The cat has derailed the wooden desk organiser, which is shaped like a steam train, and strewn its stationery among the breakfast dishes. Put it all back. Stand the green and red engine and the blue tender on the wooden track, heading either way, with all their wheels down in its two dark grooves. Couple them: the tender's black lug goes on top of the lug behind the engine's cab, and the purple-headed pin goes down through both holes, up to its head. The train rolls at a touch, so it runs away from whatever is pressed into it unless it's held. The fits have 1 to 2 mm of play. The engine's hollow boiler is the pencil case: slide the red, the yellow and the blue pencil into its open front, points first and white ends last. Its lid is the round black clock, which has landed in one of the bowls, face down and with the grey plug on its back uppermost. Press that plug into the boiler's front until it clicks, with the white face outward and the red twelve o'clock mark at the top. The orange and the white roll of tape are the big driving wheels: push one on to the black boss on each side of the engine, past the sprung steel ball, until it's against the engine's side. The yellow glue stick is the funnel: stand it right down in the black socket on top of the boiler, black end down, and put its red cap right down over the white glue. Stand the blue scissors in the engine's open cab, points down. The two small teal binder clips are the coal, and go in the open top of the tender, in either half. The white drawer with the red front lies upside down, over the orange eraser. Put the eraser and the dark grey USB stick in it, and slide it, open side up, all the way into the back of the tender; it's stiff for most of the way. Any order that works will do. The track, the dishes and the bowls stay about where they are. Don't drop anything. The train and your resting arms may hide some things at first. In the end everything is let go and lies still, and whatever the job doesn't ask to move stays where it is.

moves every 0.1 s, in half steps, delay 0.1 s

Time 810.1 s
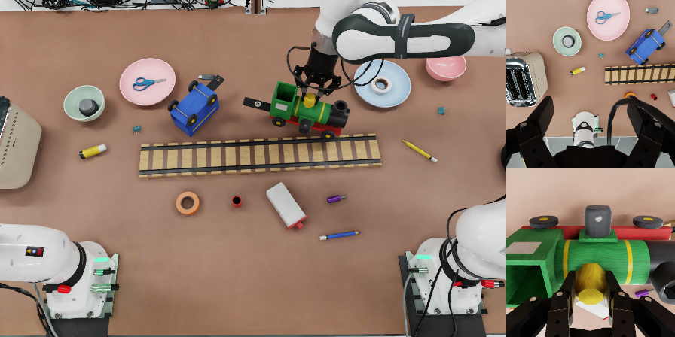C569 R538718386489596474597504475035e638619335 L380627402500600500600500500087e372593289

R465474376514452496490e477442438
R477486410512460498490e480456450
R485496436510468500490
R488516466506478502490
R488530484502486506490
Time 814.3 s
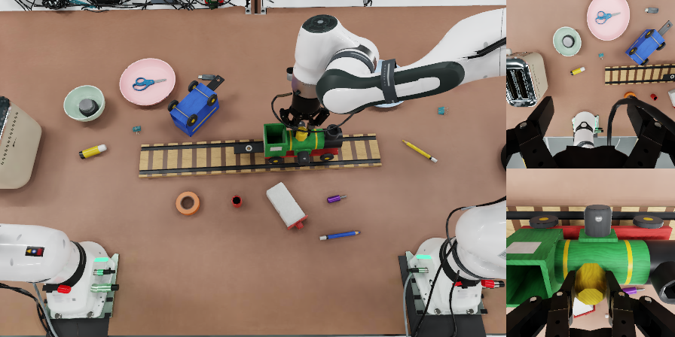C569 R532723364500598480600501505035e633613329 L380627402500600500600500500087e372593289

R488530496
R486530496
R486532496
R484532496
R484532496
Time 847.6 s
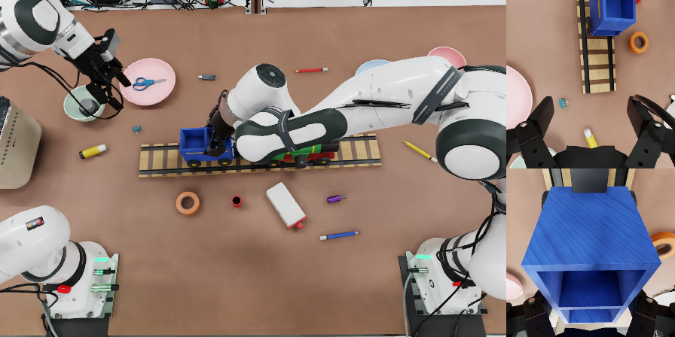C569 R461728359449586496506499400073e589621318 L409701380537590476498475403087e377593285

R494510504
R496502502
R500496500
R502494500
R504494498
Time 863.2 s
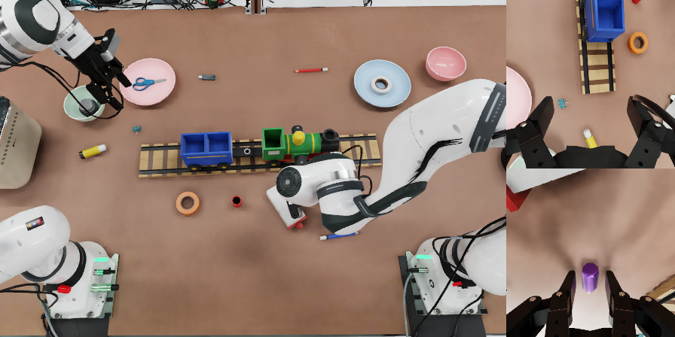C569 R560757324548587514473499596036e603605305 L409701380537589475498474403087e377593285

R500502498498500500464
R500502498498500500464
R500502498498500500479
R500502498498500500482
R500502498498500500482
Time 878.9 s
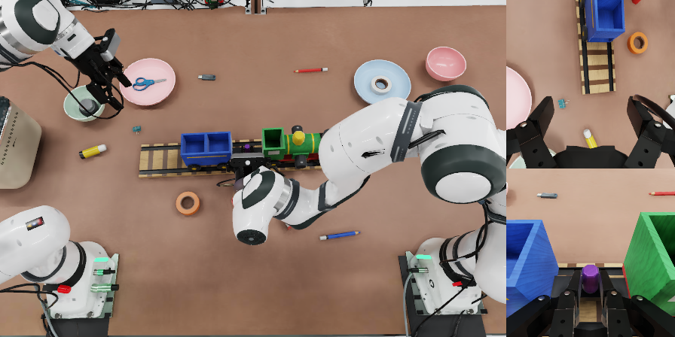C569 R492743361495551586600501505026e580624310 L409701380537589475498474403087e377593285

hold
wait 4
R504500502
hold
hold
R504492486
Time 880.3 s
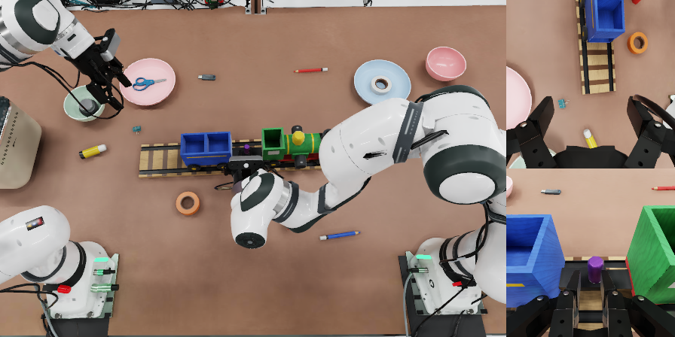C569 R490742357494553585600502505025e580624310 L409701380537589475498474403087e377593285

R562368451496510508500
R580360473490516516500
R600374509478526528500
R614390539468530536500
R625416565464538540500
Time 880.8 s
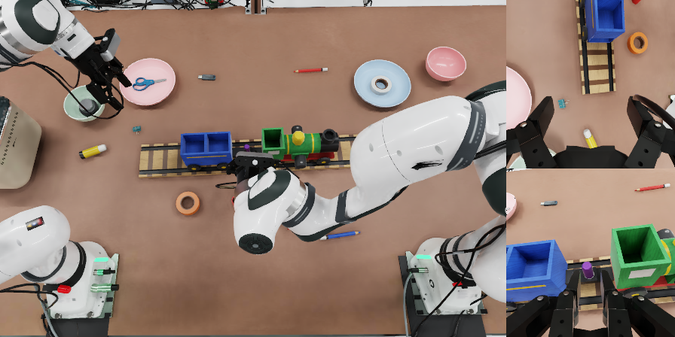C569 R494724348496559581599510498025e592610301 L409701380537589475498474403087e377593285

R629432579462542540500
R625452583464544536500
R617466587464544534500
R611478591464546532500
R605488593464546530500
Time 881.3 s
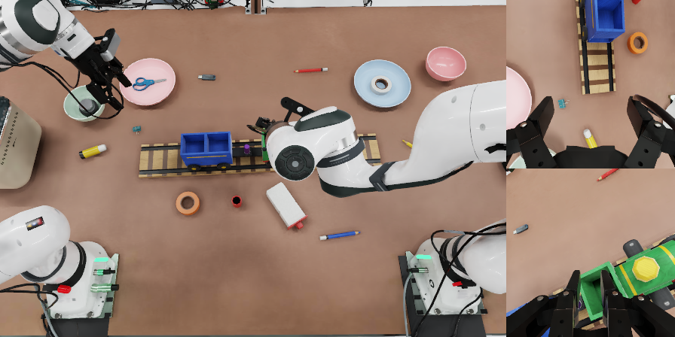C569 R516711367497579561588532464025e612597292 L409701380537589475498474403087e377593285

R599498599464546526500
R595504601466546524500
R589512603466548522500
R579516607466548520500
R563524603466544518500
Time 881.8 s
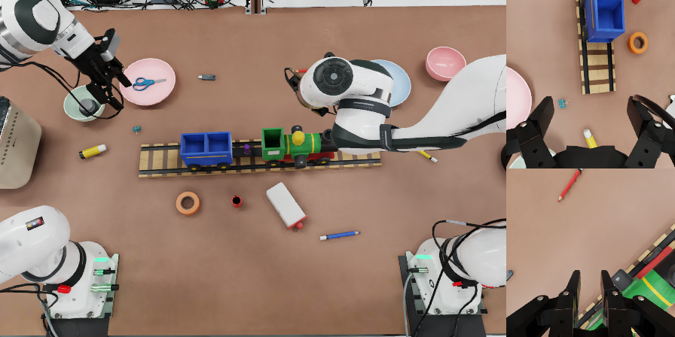C569 R535710387499591543565533432025e618597295 L409701380537589475498474403087e377593285

R551536599466540514500
R543546594468538510500
R537550590468536508500
R531550584470532506500
R527548576472528506500
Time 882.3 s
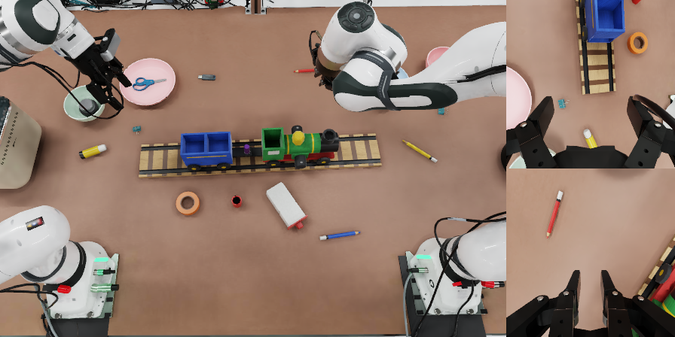C569 R548715407499596527542525413025e619601307 L409701380537589475498474403087e377593285

R521546572474526504500
R519546566474524504500
R515546562476522502500
R513546560476522502500
R510544550480518502500
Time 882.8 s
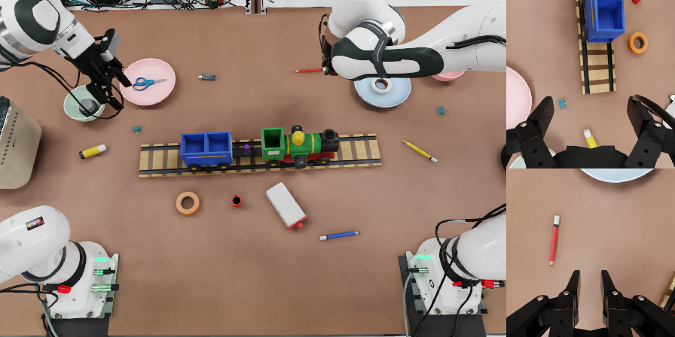C569 R556722421500599516526515405025e619609321 L409701380537589475498474403087e377593285

R504540542482516502500
R502538534484514502500
R500534530484512502500
R500534528484512500500
R500534528486512500500
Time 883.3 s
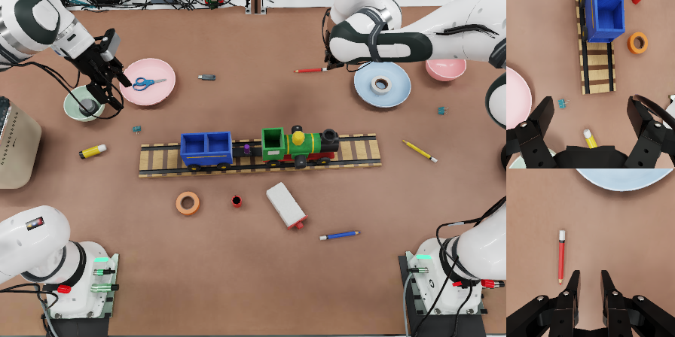C569 R559728430500600510518509402025e618616330 L409701380537589475498474403087e377593285

R500538528486512500500
R498540528486510500500
R496544528488510500500
R494544528488508500500
R492546526490508500500
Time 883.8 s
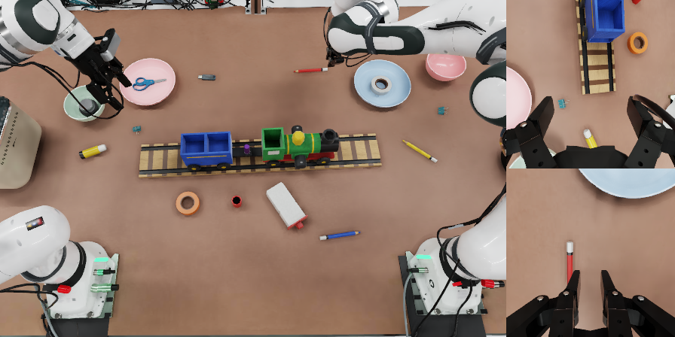C569 R562735438501600505512505401025e618624337 L409701380537589475498474403087e377593285

R492546526490506500500
R492546526490506500500
R492544526492504500500
R490544526492502498500
R490546524492500498500
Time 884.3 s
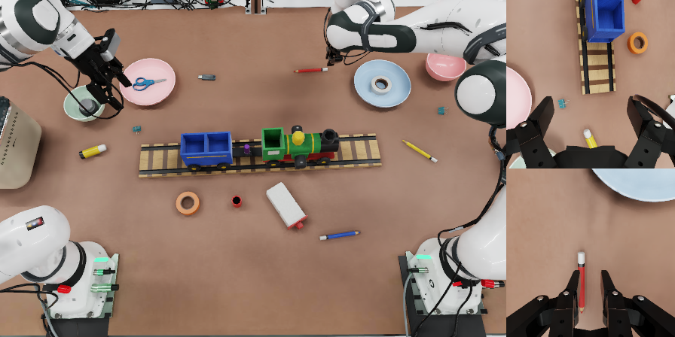C569 R563742444500600504509504400025e617632343 L409701380537589475498474403087e377593285

R490540518492500498500
R488536516494498498500
R488524506494498498500
R488514498494498498500
R488508492494498498500
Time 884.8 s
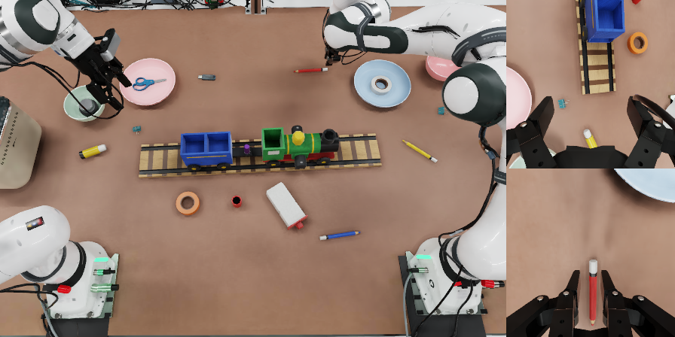C569 R563748449499600503508503400025e616639346 L409701380537589475498474403087e377593285

R490504490494498496500
R490504488494498496500
R490504488494498496500
R490506490494498498500
R492506494
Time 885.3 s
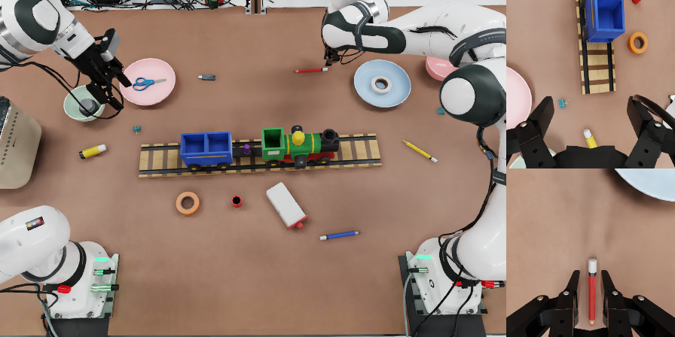C569 R563748448501600502508502400025e615640347 L409701380537589475498474403087e377593285

R496504498
hold
hold
hold
hold
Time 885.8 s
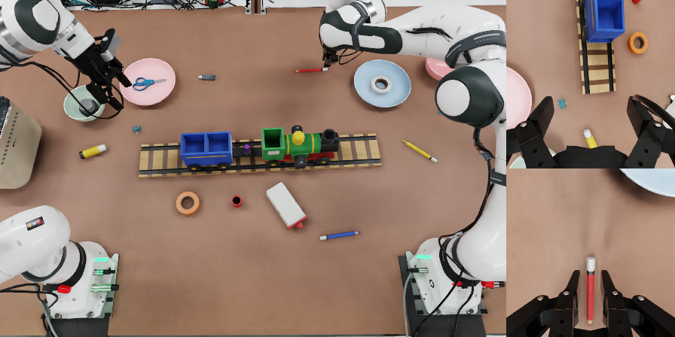C569 R562749448501600500509500400025e614641347 L409701380537589475498474403087e377593285

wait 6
R502508498
R502518498
R502530498
R502542498500502500500
R502548500
R500548504
R498540508
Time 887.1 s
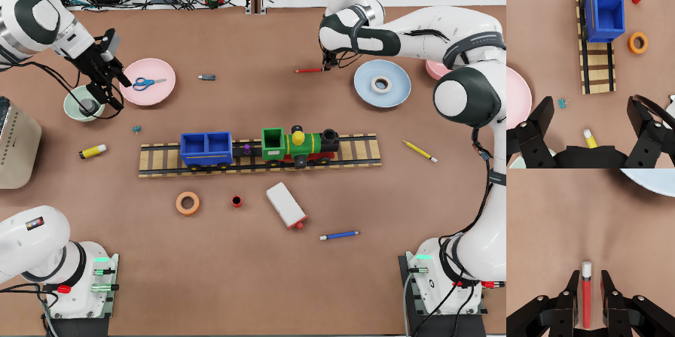C569 R562753447501600498509498400025e613643348 L409701380537589475498474403087e377593285

R498532512
R498524512
R498520514506502500500
R498518514506502500500
R498518514506502500500
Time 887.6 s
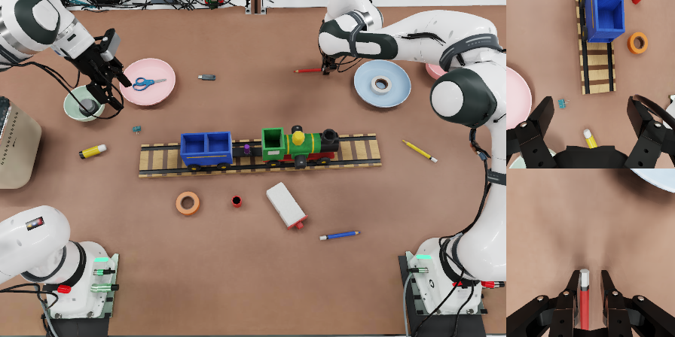C569 R563758446501600498508498400025e613645349 L409701380537589475498474403087e377593285

R498514514506502500500
R496512514506502500500
R496510514506502500500
R496508514506502500500
R496508514
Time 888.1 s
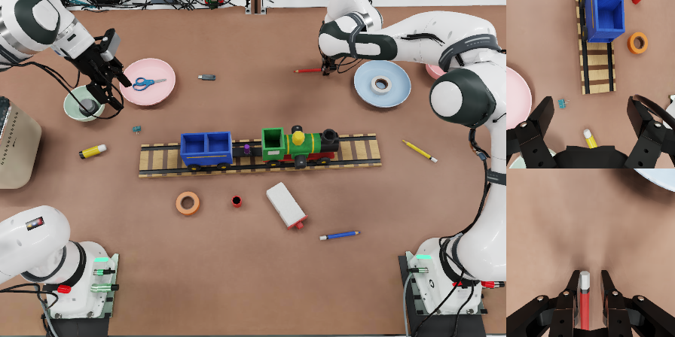C569 R563759446501600498508498400025e613646349 L409701380537589475498474403087e377593285

R498508510
R498506506504500498474
R500506504502500498474
R500506502502500498475
R500506500500500498489
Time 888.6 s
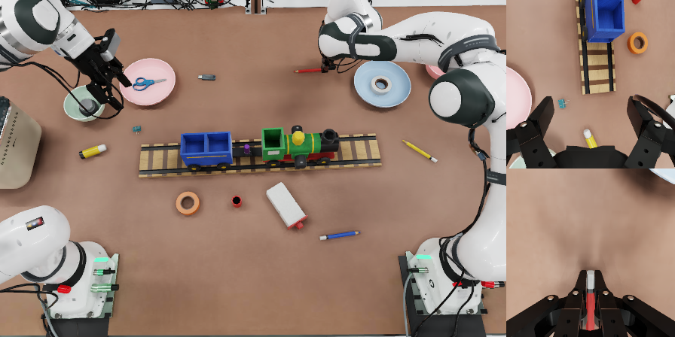C569 R562759448500600500508500400010e613646349 L409701380537589475498474403087e377593285

R500506500500500498490
R502506500500500498490
R502506500
R502506500
R502506500
R502506500
R502506500
R502506500
R502506500
R502506500
R502506498
R502506498
R502506498
R502506498
R502506498
R502506498
R502506498
R502506498
R502506498
R502490498
R502476498
R508454486498500500490
R514434474494500500490
R533428436486502500490
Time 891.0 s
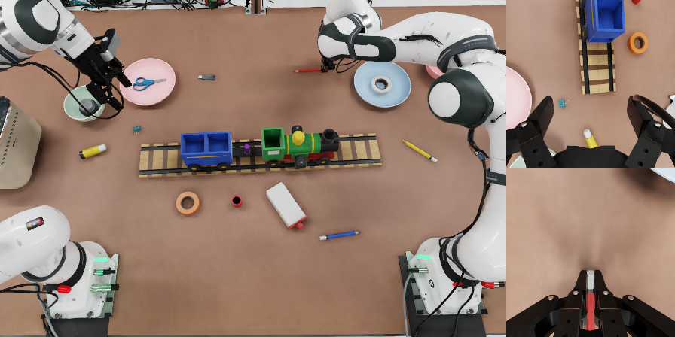C569 R562759448501600501508501400010e613645348 L409701380537589475498474403087e377593285

R553426397478502500490
R571432351470502500490
R584436317464502504490
R592436297462502504490
R594436287462500506490
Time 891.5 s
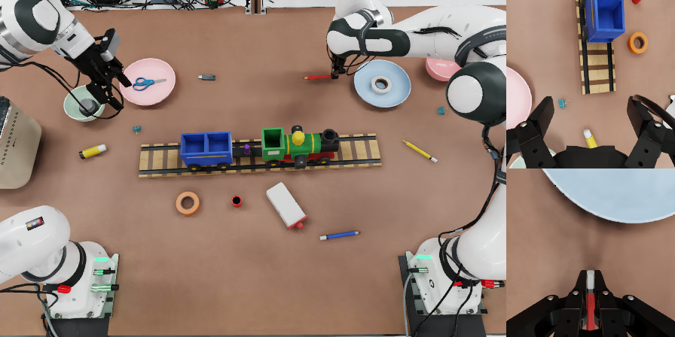C569 R571753434504599488505488401010e618635344 L409701380537589475498474403087e377593285

R596436283466500504490
R596436281470500504490
R596438279476500504490
R596438277482498506490
R594440285488498506490
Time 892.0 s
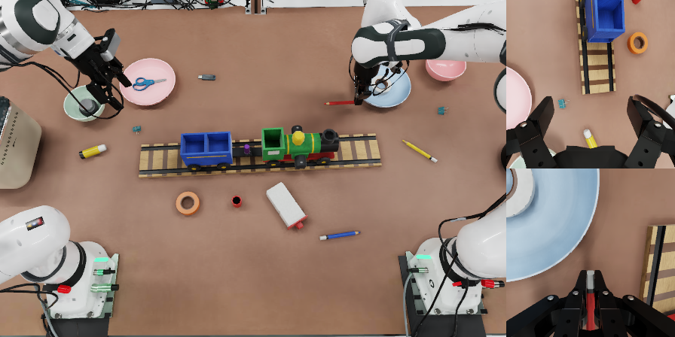C569 R587748403504595469504469405010e626617332 L409701380537589475498474403087e377593285

R590444295496500506490
R572452325
R556458347
R519466386
R487474418
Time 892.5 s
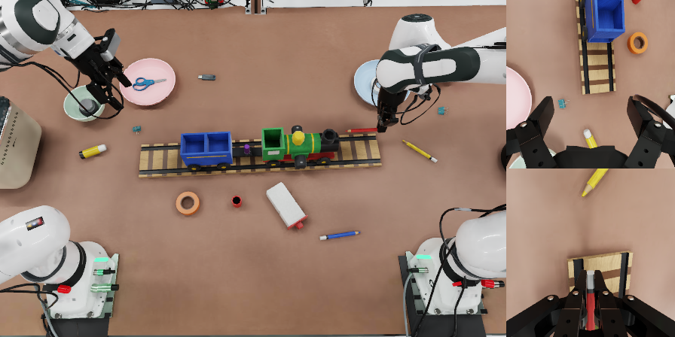C569 R599742375503594465504465407010e629602313 L409701380537589475498474403087e377593285

R471480446
R464484462
R476488470
R488488474
R496488476
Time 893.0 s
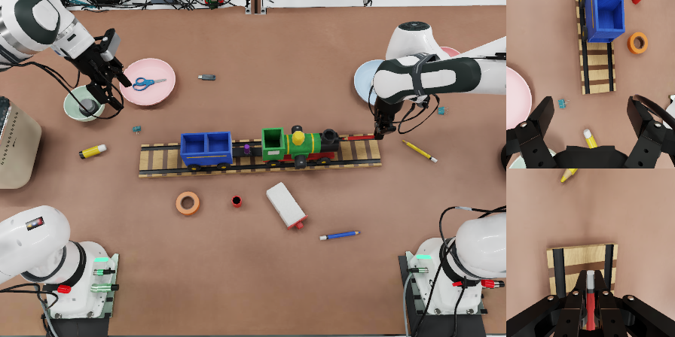C569 R595741369503594466506466406010e628600308 L409701380537589475498474403087e377593285

R500488476
R500488476
R502488478
R506488482
R506488490
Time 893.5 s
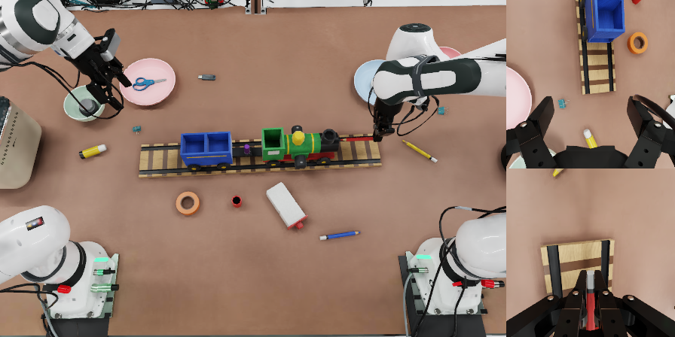C569 R594741367501594465504465406010e628599306 L409701380537589475498474403087e377593285

R506492496
R504496500
R502502504
R498506504
R496506504
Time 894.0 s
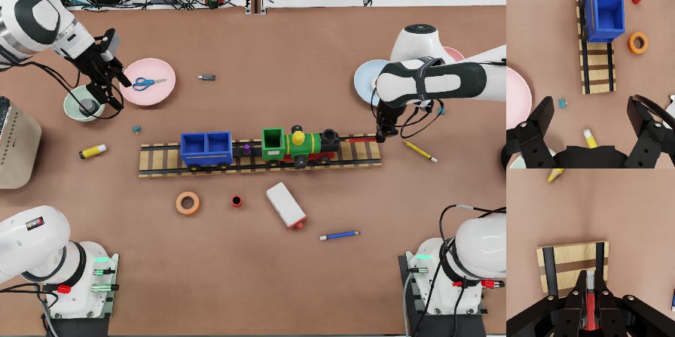C569 R595739366502594467504467406010e628598302 L409701380537589475498474403087e377593285

R496506504
R494506502
R496506502
R496506504
R496504504
R496502504
R496500504
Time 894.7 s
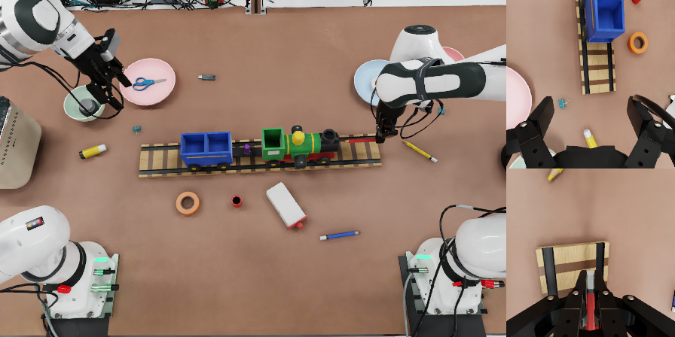C569 R595739366501594467505467406010e628598303 L409701380537589475498474403087e377593285

R498498506
R498498504
hold
hold
hold
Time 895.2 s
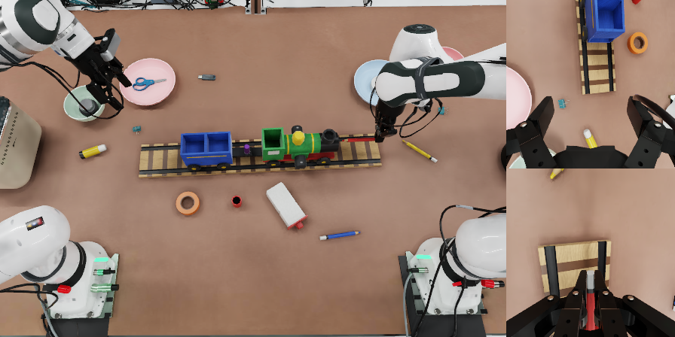C569 R594739367501594467505467406010e628598304 L409701380537589475498474403087e377593285

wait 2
R498500498498498498490
R496500496500498496490
R494500496
R490500494
R488500496500500494490
R466500496500500494490
R444500495
R424500495
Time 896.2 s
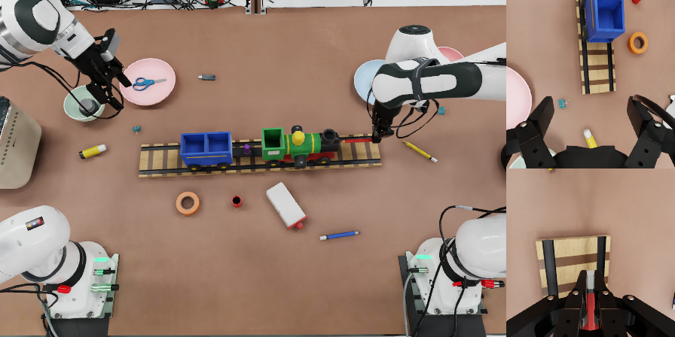C569 R591740366501594467506467406010e627598304 L409701380537589475498474403087e377593285

R412500495
R408500495
R410500495
R422502495
R432502497
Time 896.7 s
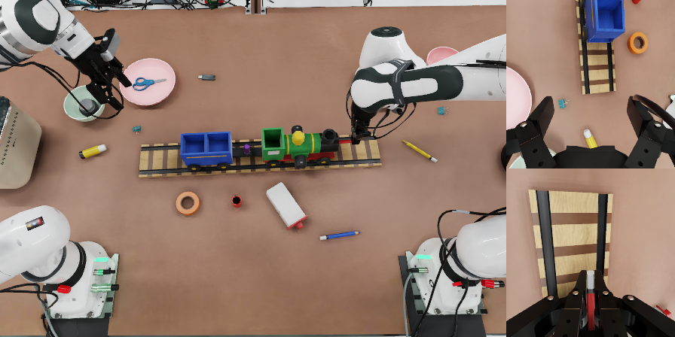C569 R576739365502594467506467406010e624600307 L409701380537589475498474403087e377593285

R454502500
R472500502
R490500502
hold
R504498500500502494490
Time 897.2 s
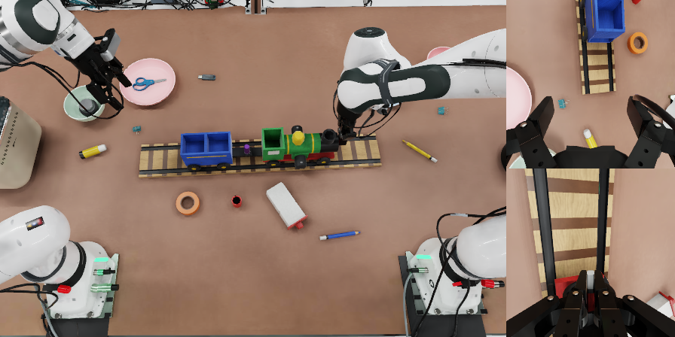C569 R566740364501594466506466406010e622602311 L409701380537589475498474403087e377593285

R506498500500502494490
R506498500500500494490
R506498500
R504500500
hold
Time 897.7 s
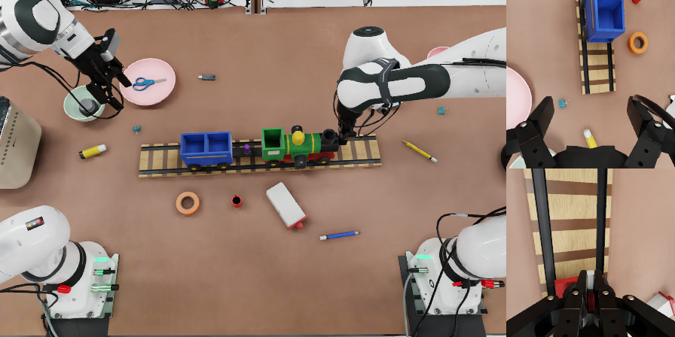C569 R566739364502594466505466406010e622602311 L409701380537589475498474403087e377593285

hold
hold
hold
hold
hold
R500500502500500500522
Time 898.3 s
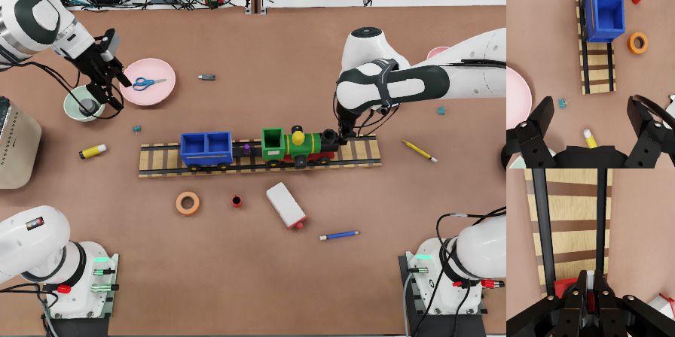C569 R566740364504594466505466406010e621602311 L409701380537589475498474403087e377593285

R500500502500500500522
R500500502500500500522
R502500500500500500513
hold
hold
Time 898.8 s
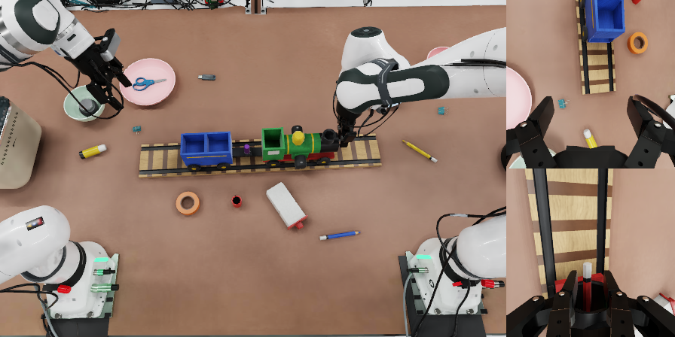C569 R566740364504594466505466406032e621602311 L409701380537589475498474403087e377593285

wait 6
R500486506
R500472510
R500446520
R500424528
R520432522504506498500
R540448512506510496500
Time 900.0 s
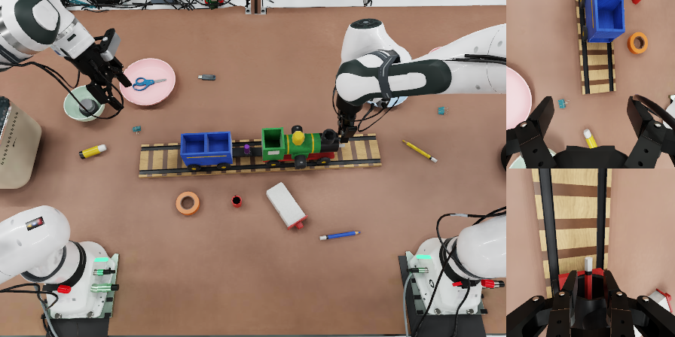C569 R566734367504594466505465406032e622602310 L409701380537589475498474403087e377593285

R582480495510520492500
R616506481512528488500
R652526469516536484500
R670536468522540484500
R678538466526542482500
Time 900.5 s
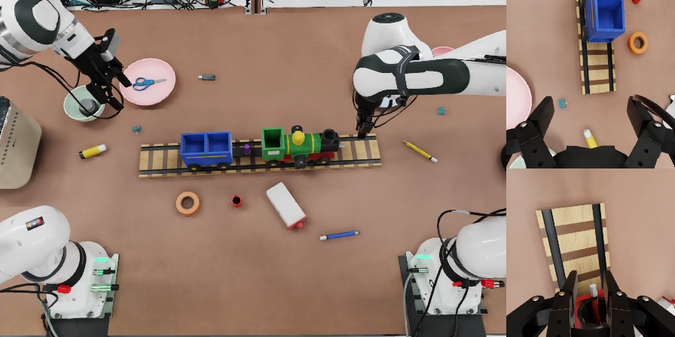C569 R582733368506595468489469406032e624599304 L409701380537589475498474403087e377593285

R680536464526542482500
R678534462528542482500
R676532464528542482500
R674532466528542484500
R672532466528542486500
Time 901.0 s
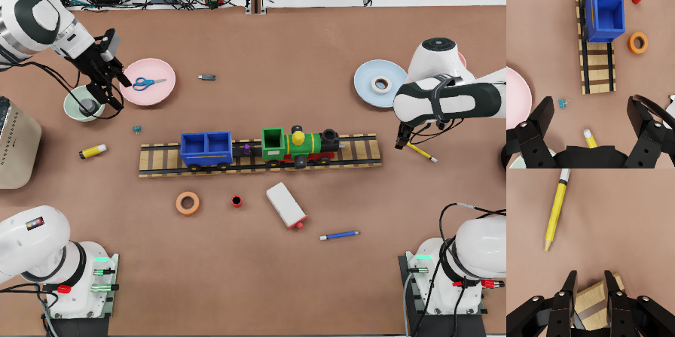C569 R611741364510597477464482409032e629595295 L409701380537589475498474403087e377593285

R650528469526538488500
R630524471522534490500
R592514477518524494500
R562506485516518496500
R534498490512510498500
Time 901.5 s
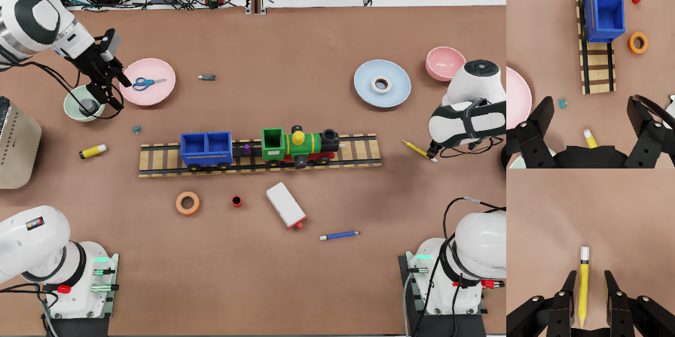C569 R641748359513598485441496419032e633594291 L409701380537589475498474403087e377593285

R516494494510506498500
R506492496508502498500
R504490496508502498500
R502490496508500498500
R502490496508500500500
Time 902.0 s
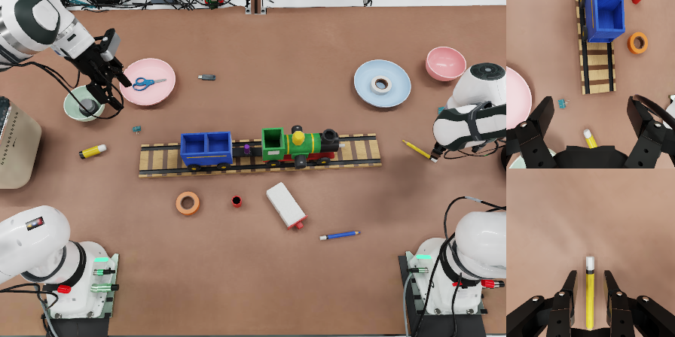C569 R643749359514598486439497421032e634594291 L409701380537589475498474403087e377593285

R502492494508500500500
R504492492
R504494494
R504496498
hold
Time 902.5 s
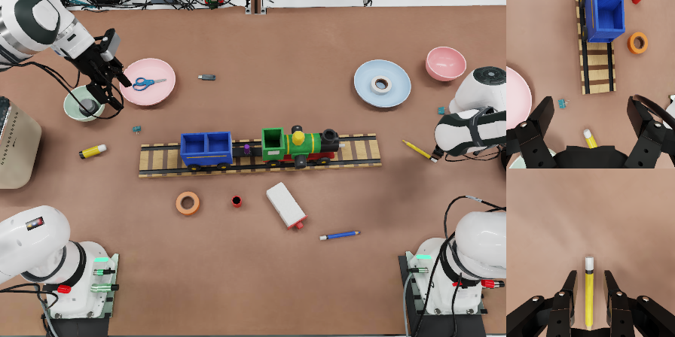C569 R643748358514598490439501421032e633594288 L409701380537589475498474403087e377593285

R500502504
R500504502
R498506502
R498506502
R498506502
R498506502
R498506502
R498506502
R498514502
R500522504
R502534502
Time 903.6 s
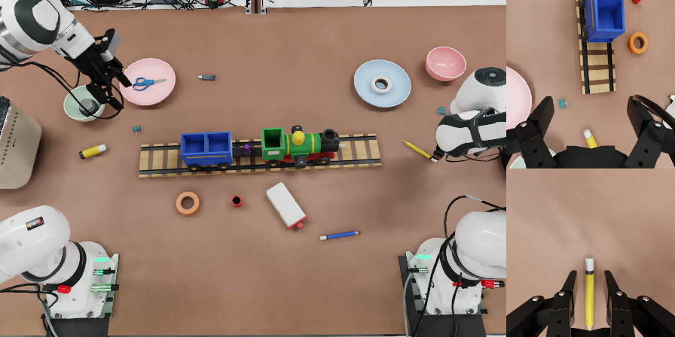C569 R644748358514599490439501421032e633593287 L409701380537589475498474403087e377593285

R504542502
R506546500
R506546500
R504538502
R504528504
